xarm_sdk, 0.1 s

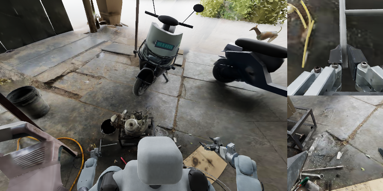R 297 -457 525, 76 29 -58, 36 -93 1, 101. L 376 536 54, 62 9 -78, 15 -99 0, 10. Camera -104 64 1456, 70 -2 -71, -2 -100 1
right.set_servo_cartesian([296.8, -457.0, 525.1, 179.3, -54.5, 21.9])
right.set_gripper_position(850)
left.set_servo_cartesian([376.5, 535.9, 53.7, 179.7, -38.6, 8.7])
left.set_gripper_position(85)

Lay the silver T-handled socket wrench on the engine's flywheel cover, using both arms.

left.set_servo_cartesian([378.2, 538.1, 60.7, 179.6, -39.0, 9.0])
left.set_gripper_position(0)
